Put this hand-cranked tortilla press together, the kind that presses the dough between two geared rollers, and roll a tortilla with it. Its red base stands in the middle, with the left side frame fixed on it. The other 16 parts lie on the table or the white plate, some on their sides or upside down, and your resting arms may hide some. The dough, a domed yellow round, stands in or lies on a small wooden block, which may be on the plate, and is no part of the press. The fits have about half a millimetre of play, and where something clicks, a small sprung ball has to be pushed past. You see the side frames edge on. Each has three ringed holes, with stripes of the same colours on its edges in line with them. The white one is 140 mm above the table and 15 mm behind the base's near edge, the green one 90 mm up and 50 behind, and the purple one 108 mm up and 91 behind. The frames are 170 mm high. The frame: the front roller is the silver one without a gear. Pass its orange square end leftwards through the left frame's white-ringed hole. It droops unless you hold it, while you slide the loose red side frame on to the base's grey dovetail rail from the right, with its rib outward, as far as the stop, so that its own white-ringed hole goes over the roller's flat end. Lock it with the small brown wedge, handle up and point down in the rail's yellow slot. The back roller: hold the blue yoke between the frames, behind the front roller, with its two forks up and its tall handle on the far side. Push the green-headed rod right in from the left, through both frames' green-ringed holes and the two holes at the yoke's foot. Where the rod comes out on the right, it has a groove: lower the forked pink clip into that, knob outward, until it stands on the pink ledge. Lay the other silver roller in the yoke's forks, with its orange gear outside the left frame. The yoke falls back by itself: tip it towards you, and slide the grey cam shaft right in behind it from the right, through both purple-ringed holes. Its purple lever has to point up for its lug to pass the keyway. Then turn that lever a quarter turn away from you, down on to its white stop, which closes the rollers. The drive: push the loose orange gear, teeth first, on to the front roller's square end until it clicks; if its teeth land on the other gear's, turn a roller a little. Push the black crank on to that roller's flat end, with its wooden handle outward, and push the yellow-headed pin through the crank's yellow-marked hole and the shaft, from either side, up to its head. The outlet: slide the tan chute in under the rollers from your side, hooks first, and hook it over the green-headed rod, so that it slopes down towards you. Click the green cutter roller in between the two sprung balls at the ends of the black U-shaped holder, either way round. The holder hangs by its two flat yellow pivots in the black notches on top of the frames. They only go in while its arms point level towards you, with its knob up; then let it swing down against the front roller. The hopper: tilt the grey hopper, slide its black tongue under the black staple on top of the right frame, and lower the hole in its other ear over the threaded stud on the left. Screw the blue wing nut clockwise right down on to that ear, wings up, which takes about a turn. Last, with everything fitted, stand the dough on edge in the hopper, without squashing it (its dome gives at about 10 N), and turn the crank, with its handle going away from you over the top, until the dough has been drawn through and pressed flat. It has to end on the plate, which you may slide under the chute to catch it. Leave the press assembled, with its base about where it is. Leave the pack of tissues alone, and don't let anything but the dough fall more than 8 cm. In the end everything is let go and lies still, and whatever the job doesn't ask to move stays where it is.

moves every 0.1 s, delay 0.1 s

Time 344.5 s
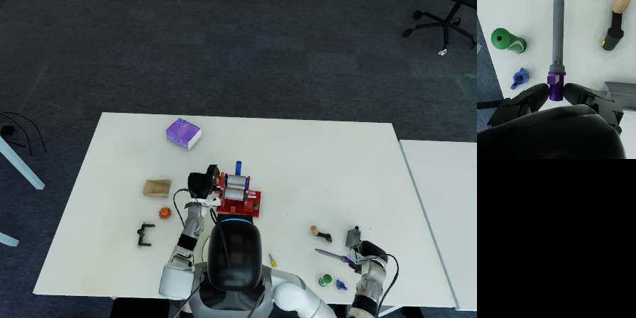C556 R597744319468595500529510595016e572704262 L484730386545562564513424564018e456737309

R485503522502499507490
R483503528503499506490
R481503535503498507490
R486503524502499505490
R484503522501498505490
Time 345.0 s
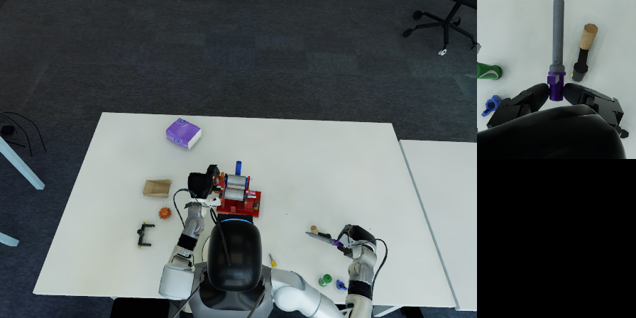C556 R591744332459591504526507596016e576707270 L484730386545562564513424564018e456737309

R482502526501498505490
R477500534502497505490
R484502521500498504490
R483502519499498503490
R479499523500498502490
